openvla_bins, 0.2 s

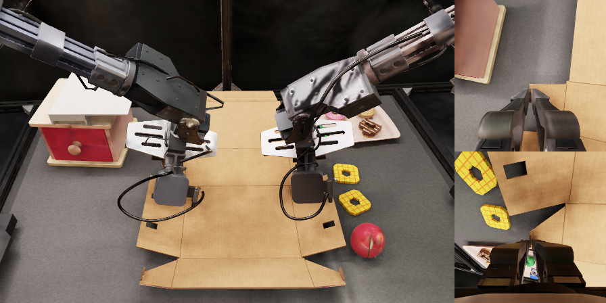R 160 7 701, 30 33 90, -95 10 28, 3. L -118 6 699, -31 32 90, 95 10 29, 2. Camera 530, 0 -73 -69

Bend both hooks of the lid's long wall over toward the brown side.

130 130 114 117 112 138 131 127 131 112 115 146 116 131
